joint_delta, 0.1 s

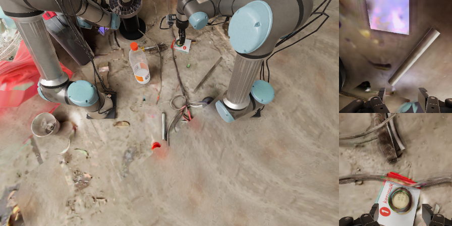R joints 116 -72 113 -130 -90 113, 415 -58 63, 0 0 -100, 100 6 0, 73. L joints 78 -62 120 -180 -93 15, 646 393 47, 51 -16 -85, 44 89 10, 57. Camera -304 29 991, 26 -1 -97, -1 -100 1

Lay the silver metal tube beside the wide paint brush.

R500500500500500500501 L504515500496502501501
